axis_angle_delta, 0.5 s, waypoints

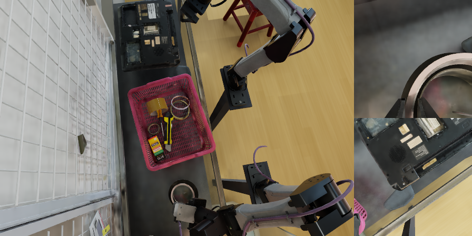R 193 -426 310, 39 -28 -88, -59 -81 -1, 90. L 325 241 62, 63 -27 -73, -34 -94 5, 9. Camera 324 130 928, -4 -27 -96, -99 16 0

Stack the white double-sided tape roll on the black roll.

right position: 0.0 0.0 0.0; rotation: 0.62 0.46 0.64 0.1; gripper: 9.0
left position: -0.4 -0.2 -1.1; rotation: -0.63 0.69 0.37 1.4; gripper: 0.0
